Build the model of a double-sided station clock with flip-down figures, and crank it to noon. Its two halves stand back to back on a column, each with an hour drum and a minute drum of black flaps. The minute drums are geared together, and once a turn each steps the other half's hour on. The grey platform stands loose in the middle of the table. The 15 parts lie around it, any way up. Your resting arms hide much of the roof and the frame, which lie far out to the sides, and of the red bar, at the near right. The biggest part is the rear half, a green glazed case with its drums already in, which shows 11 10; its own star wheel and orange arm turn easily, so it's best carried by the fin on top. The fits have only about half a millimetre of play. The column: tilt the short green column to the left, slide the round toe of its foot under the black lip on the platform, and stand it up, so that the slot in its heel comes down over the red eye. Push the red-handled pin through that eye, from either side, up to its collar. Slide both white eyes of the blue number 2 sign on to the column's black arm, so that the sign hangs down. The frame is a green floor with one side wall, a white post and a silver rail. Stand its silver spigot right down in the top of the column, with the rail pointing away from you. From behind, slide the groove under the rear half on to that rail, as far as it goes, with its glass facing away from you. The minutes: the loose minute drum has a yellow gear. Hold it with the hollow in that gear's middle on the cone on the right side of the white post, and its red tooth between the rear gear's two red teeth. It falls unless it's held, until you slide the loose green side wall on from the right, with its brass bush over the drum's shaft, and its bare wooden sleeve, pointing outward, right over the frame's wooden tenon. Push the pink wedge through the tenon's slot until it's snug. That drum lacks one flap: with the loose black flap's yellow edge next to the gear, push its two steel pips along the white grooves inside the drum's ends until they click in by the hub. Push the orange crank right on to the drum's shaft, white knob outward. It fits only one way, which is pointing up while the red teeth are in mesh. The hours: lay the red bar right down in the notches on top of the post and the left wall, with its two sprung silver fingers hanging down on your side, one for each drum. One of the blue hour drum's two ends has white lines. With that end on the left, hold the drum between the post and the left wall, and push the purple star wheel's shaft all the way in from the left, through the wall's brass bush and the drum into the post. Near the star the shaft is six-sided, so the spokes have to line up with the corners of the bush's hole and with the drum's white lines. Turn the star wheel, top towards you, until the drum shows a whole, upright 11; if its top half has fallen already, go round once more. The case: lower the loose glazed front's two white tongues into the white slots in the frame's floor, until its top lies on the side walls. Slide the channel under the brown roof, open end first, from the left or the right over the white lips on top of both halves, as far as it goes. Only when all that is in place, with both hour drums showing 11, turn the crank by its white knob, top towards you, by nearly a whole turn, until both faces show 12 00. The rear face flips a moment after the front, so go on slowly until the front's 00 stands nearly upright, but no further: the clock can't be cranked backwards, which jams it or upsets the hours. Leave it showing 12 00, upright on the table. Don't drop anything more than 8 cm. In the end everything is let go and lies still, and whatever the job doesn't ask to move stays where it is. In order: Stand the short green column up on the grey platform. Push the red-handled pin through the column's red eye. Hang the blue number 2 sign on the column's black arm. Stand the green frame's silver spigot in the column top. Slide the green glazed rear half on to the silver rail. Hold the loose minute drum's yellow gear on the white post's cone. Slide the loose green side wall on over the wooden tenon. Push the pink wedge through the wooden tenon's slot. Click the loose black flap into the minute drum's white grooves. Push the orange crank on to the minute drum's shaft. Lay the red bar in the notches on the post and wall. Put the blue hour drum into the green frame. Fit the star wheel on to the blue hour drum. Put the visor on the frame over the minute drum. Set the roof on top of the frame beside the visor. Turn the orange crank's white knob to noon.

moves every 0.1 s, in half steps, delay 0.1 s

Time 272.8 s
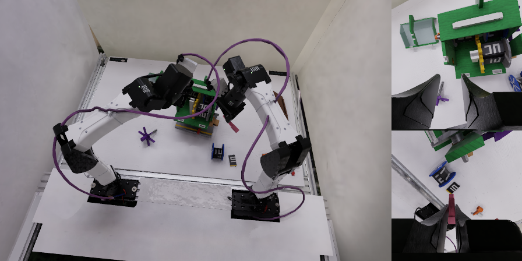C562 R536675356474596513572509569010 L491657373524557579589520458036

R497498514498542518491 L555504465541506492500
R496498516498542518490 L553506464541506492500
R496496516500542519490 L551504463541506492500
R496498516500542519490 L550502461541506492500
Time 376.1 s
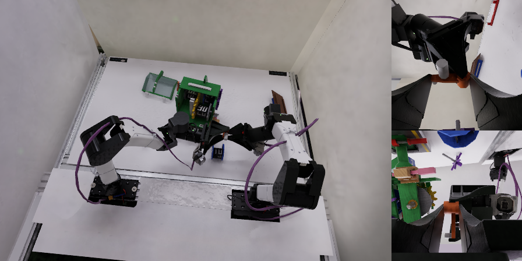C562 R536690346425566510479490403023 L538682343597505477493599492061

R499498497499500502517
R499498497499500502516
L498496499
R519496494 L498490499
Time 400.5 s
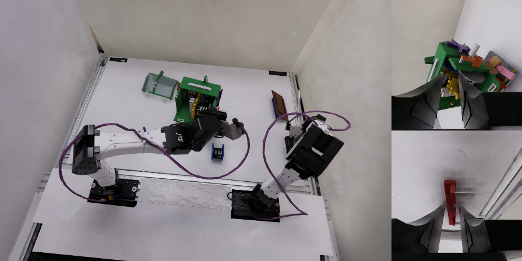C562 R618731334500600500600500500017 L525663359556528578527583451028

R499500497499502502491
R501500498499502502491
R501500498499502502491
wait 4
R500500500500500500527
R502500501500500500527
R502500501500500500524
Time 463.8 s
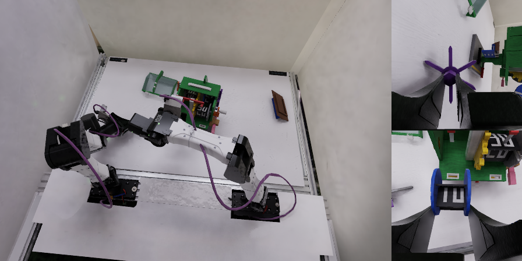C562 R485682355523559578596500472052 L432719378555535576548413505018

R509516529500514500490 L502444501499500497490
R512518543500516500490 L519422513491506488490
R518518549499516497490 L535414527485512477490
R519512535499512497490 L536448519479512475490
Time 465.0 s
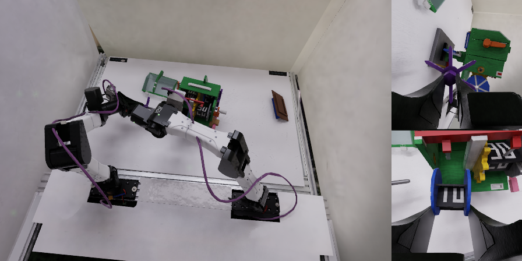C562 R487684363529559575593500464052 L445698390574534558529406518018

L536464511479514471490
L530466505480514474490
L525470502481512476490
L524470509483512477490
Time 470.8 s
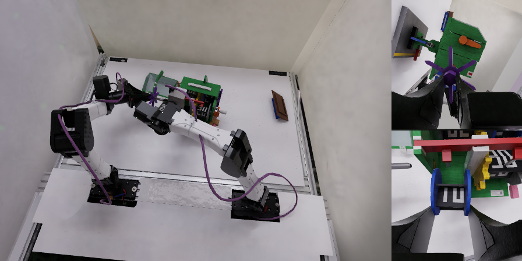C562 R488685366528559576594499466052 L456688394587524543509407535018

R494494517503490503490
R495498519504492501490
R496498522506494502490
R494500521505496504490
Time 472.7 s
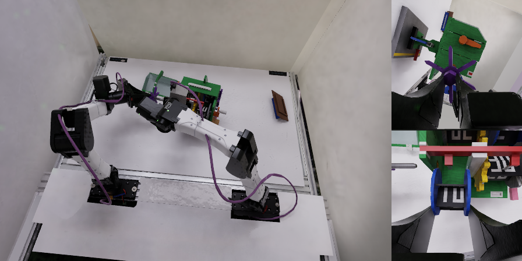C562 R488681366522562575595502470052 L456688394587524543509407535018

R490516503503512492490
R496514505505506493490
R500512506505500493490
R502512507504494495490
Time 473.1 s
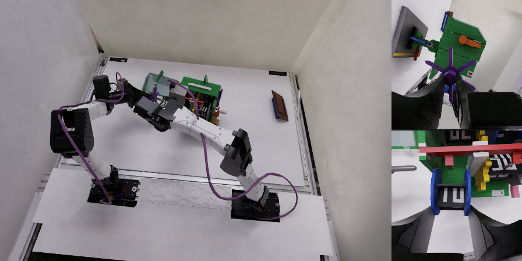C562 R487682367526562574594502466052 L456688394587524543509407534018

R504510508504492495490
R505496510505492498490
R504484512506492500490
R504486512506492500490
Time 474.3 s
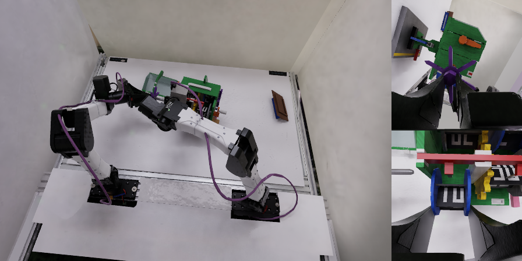C562 R489684369523560576596500471052 L456688394587524543509407534018

R497496497
R499496497
hold
hold
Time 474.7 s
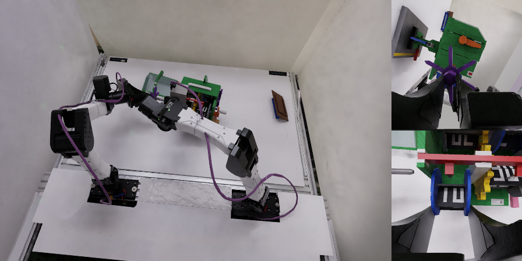C562 R489684369523560577596499472052 L456688394587524543509407534018

hold
hold
R500504500
R500504500
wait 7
R502502507
R504504512
R503504514
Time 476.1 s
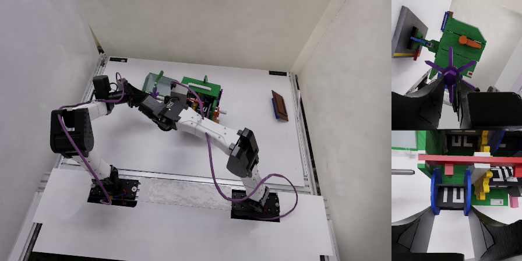C562 R489683369523560577596500472052 L456688394587524543509407534018

R503504514
R504502518503500499490
R504502518
R503504520
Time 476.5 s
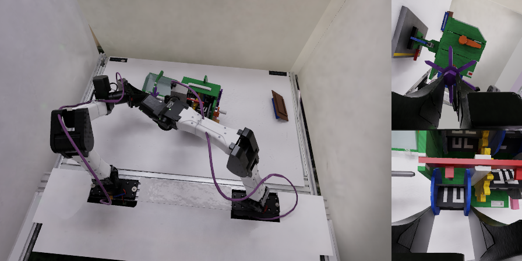C562 R489684370523560577596500472052 L456688394587524543509407534018

R505500523
R505500521
R505502521
R505504521
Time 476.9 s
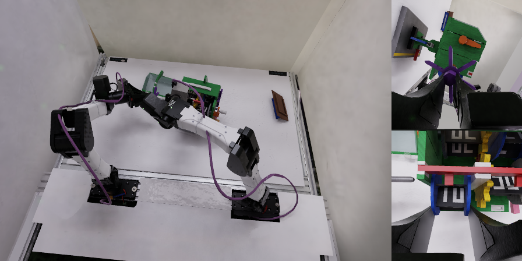C562 R490684373523559577596500472052 L456688394587524543509407534018

R502504518
R503504520
R503504520503500499490
R502504518
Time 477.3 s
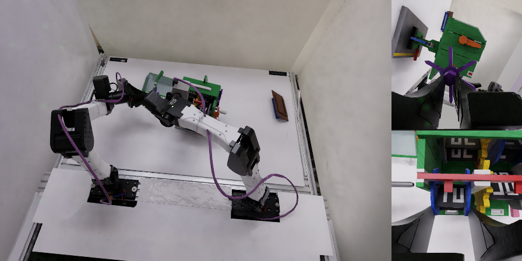C562 R491684375523558578596500472052 L456688394587524543509407534018

R502506513
R500504511
R501502509
R501500509
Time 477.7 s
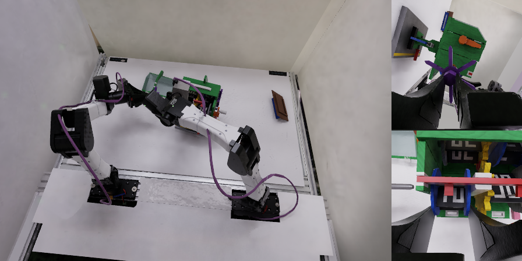C562 R491684375523558578596500472052 L456688394587524543509407534018

R501500509
R499500508
R500502506
R499502504
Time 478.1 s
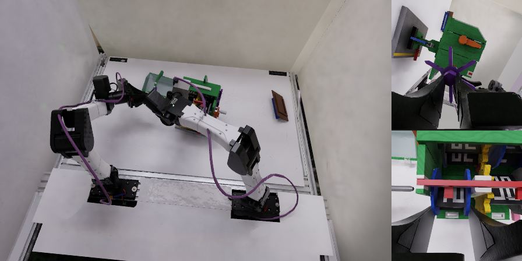C562 R491684376523558578596500472052 L456688394587524543509407534018

hold
hold
hold
hold
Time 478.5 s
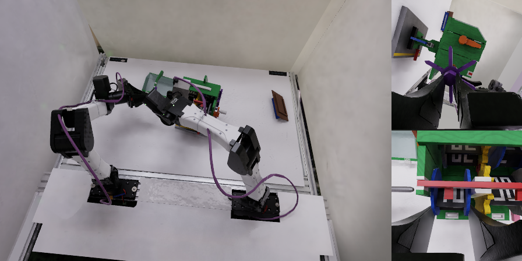C562 R491684376523558578596500472052 L456688394587524543509407534018

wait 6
R499502502496500501490
R501502504494500500490
R501500503493498502490
R501498498495498502490
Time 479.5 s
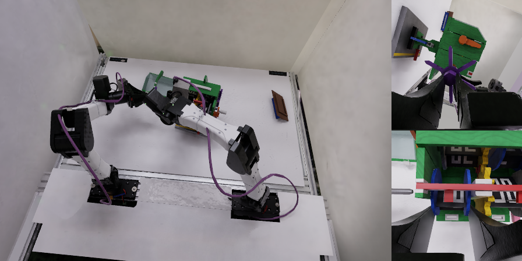C562 R491685378524558578596499471052 L456688394587524543509407534018

R498498493495496502490
R496498492495496502490
R496498492495496502490
R496498492495496502490
R496498492
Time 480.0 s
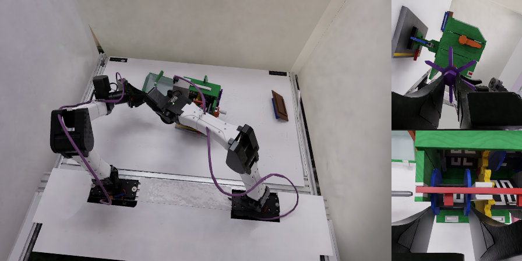C562 R492685378524558578596499471052 L456688394587524543509407534018

R498498493
R498496493
R498496495
R498494495
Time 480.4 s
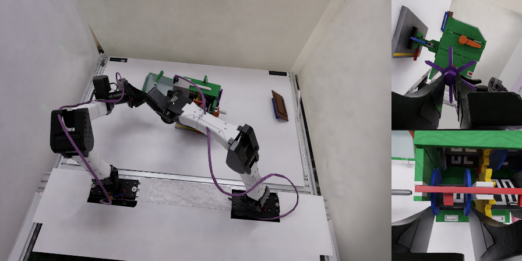C562 R492685378524559577596499472051 L456688394587524543509407534018

R499494496
R501492498
R503492499
R503492499
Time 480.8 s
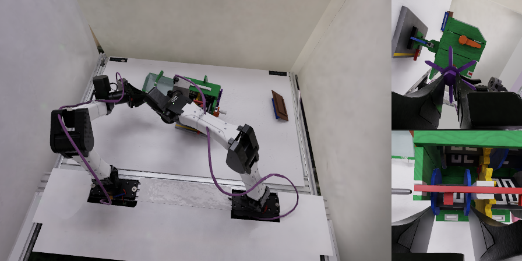C562 R491686377523560577596499472051 L456688394587524543509407534018

R502492501
R502492501
R502492501
R502492501
R502492501
R502494501
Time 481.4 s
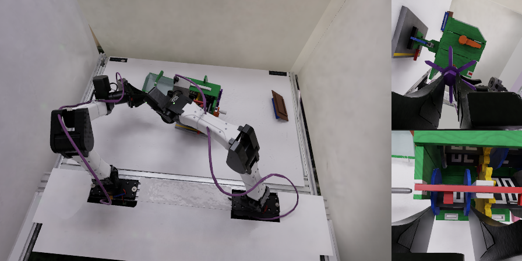C562 R491685377523560576596499472051 L456688394587524543509407534018

hold
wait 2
R498500499503502497490
R497498497505502498490
R497498497505502498490
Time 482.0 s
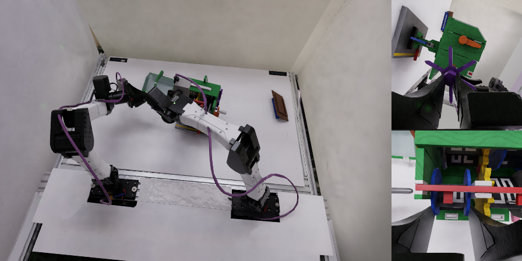C562 R491684377522560577596500472051 L456688394587524543509407534018

hold
hold
hold
hold
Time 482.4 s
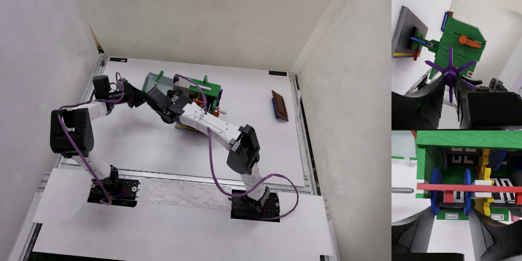C562 R491684377523559577596500472051 L456688394587524543509407534018

hold
R499506502
R499506502
R499506502
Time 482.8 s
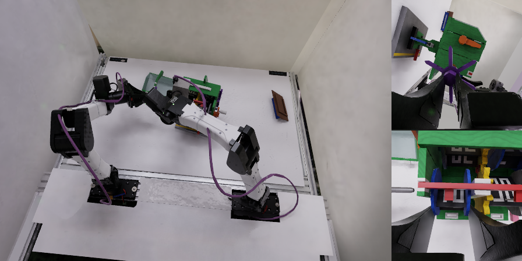C562 R491683377523558578596500472051 L456688394587524543509407534018

R499506502
R499506502
R499506502
R499506502
R499506502
R499506502
R499506502
R499506502
R499506502
R499506502
R499506502
R500506500
R500506500
R500506500
R500506500
R499506502
R501506503
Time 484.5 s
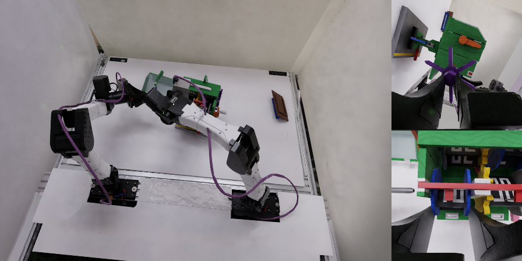C562 R491683377523558578596500471051 L456688394587524543509407535018

R502508505496500499490
R503506503
R503506503
hold
hold
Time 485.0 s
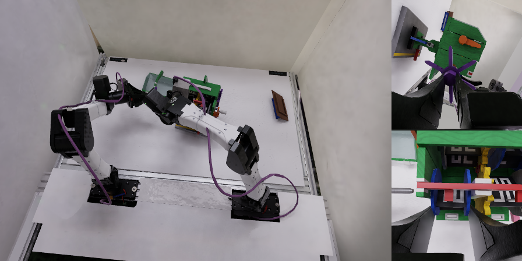C562 R491684377524558578596499471051 L456688394587524543509407535018

hold
L505500498
L512500496
L512500496
L517498495
L518496496
L516496497
L518496496505500504490
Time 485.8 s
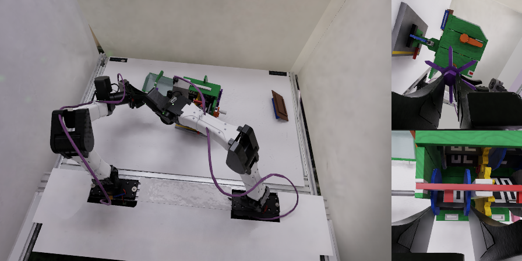C562 R491685377524558578596499471051 L457689393588524541509407536018

R499496497 L520496499505498504490
R499496497 L517498500
R499496497 L518500498
R499496497 L518500498
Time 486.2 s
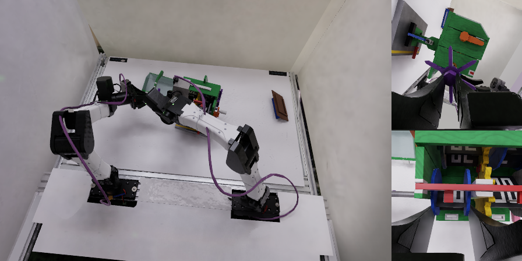C562 R491685377524559577596499471051 L459688392588525541510407535018

R498496499 L515500499
R498496499 L512496502
R498496499 L507496505
R500496500 L504498506
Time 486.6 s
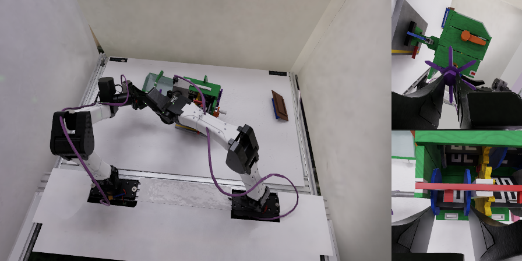C562 R491685377524559577596499472051 L461689391588525541510407535018

R500496500 L505498504
R502496501 L505498504
R500496500 L503498503
R502496501 L504498501
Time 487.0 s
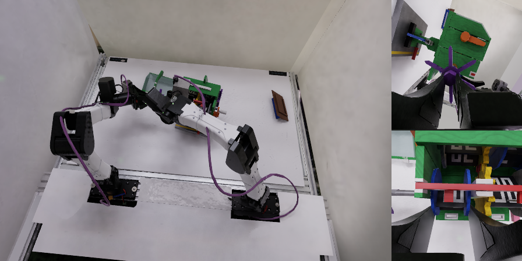C562 R491685377524559577596499472051 L461689392587525542510407535018

L501498503
R502496501
hold
hold
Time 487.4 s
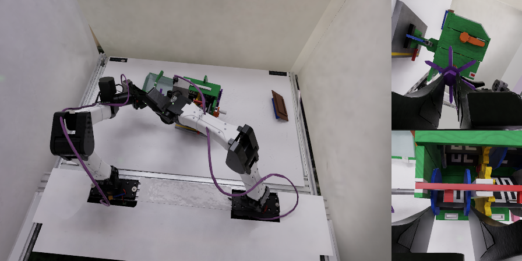C562 R491685377524559577596499472051 L462688392587525543510406534018

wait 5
L503500499
L505500498
L507500498
L508498496
L508500496
L508500496
L505500498
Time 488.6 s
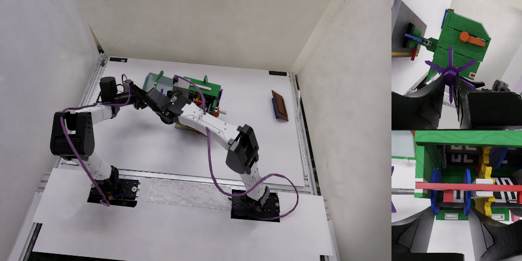C562 R491685377524559577596499472051 L463688392587525542510407534018

hold
hold
hold
L505500498
L510500495
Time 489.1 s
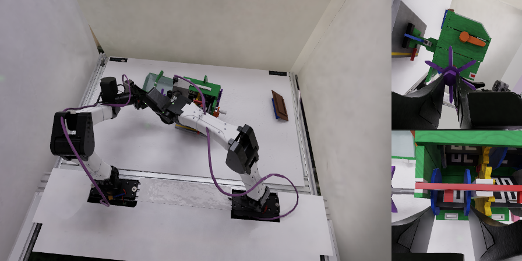C562 R491685377524559577596499472051 L463688392587525542510407534018

L515500495
L517500493
L517498495
L517498493
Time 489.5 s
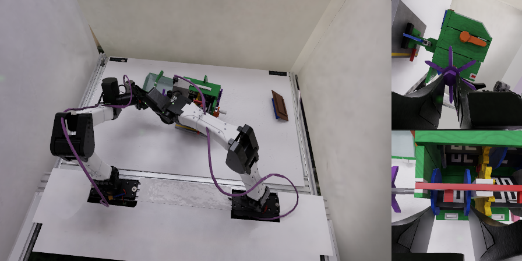C562 R491685377524559577596499472051 L465688391587525543510406534018

L519498494
L524500492
L527500491
L500500500500500500490
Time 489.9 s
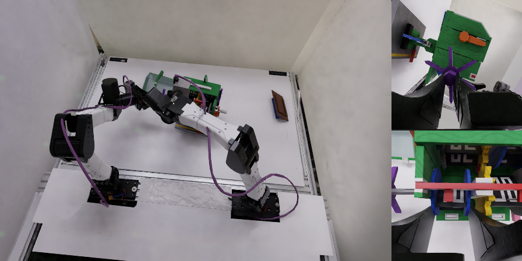C562 R492685377524559577596499471051 L465688391586525545510406534018

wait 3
L503500499
L499500502497502501490
hold
hold
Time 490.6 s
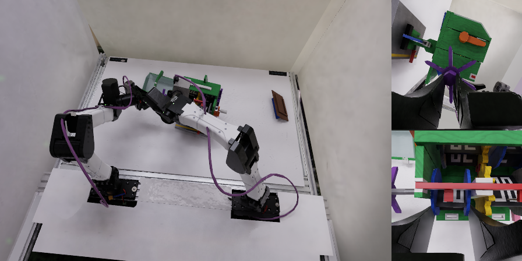C562 R492685377524559577596499471051 L465688391586525545509406534018

hold
hold
hold
R500498500499498502490
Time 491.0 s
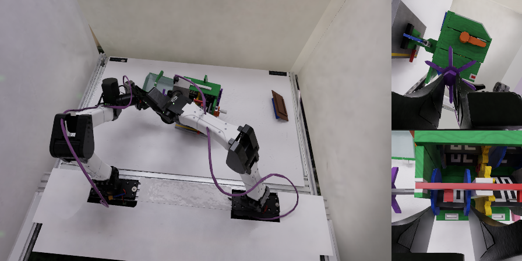C562 R492685377524559577596499471051 L465688391586526545510407535018

R500496500
hold
R498496499
R498496499
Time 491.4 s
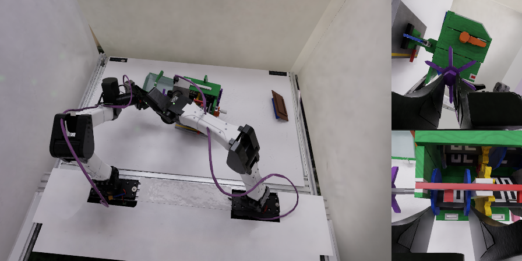C562 R492685377523559577596499472051 L465688391586526544510407535018

R498496499
R496496499
R496496499
R496496499
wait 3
L505502498
L510502495
L513502494
L517502495
L520502492
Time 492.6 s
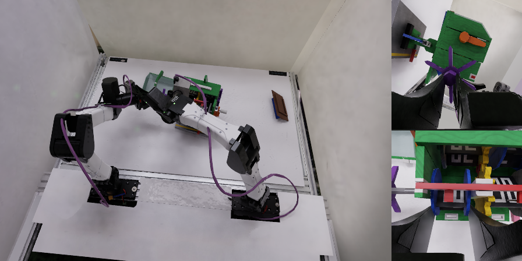C562 R492685377523560577596499472051 L465688391586526544510407535018

L524502492
L527504489
L532504488
L500500500
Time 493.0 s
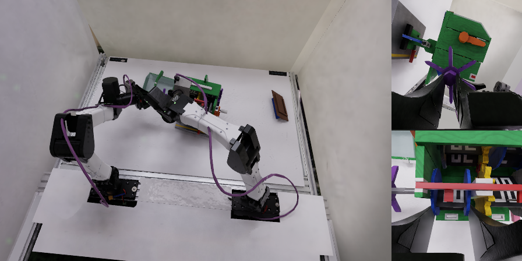C562 R492684377523560577596499472051 L465688392586526545510407534018

L500500500
L499500497
hold
L499500497499500502490
L497500497496498505490
L497500497
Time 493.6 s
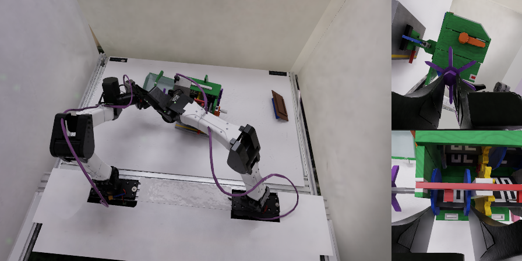C562 R492684377523560577596500472051 L465688392586526545510407534018

L497500497
R500504500 L497500497
R500508500 L496496499
R500508500 L496496499
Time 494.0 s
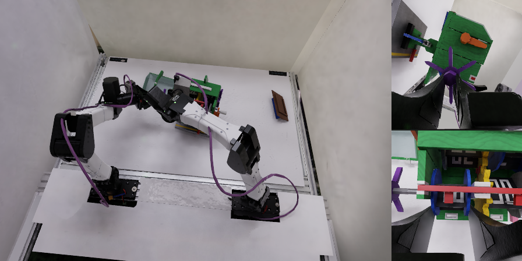C562 R492683377522560577596500472051 L466688392586528544511408536018

R500508500 L498496499
R500508500 L498496499
R502506501
R502508501
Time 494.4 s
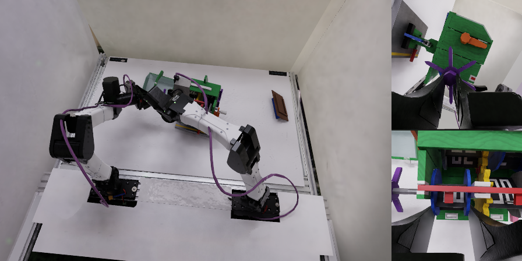C562 R492683377522560577596500472051 L465688391585529544512408536018

R502506501
R502506501
R502506501
R502506501
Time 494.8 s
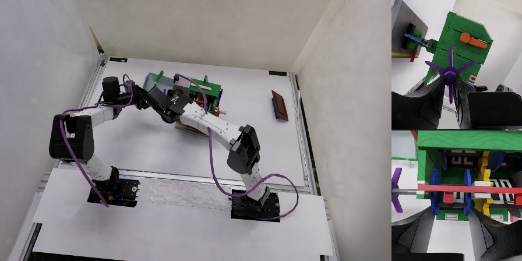C562 R492684377523559577596500472051 L465688391585529545512407536018

R500504500
R501504498
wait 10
R503500499497498501490
R503498499495498502490
hold
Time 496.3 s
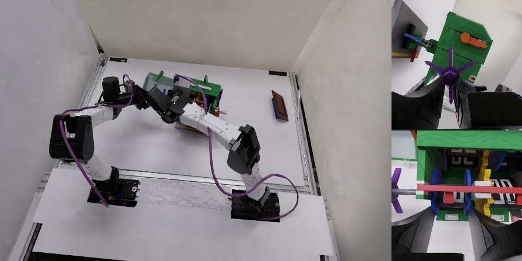C562 R492684377523559577596500472051 L465688391585529545512408536018

R499494497
R499494497
R499494497
R499494497
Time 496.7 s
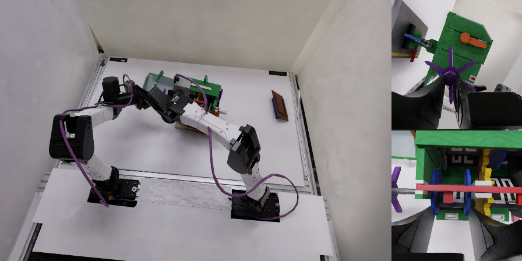C562 R492684377522560577596500472051 L465688391585529545512408536018

R499494497
R498494499
R500494500
R500494500
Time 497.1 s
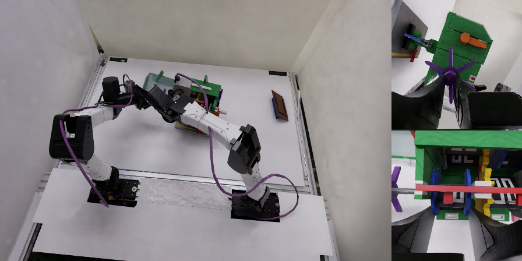C562 R492684377521561576596501472051 L465688391585529545512407536018

R501496503
R501496503
R503496503
R501496503
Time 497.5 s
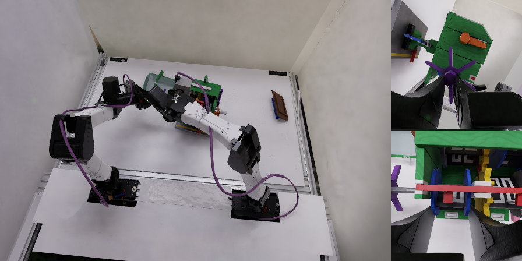C562 R492684377521562576596501473051 L465688392585528545512407536018

R501498503
R501498503
R501498503
R501498503
R501498503
R501498503
hold
R501498503
R501498503
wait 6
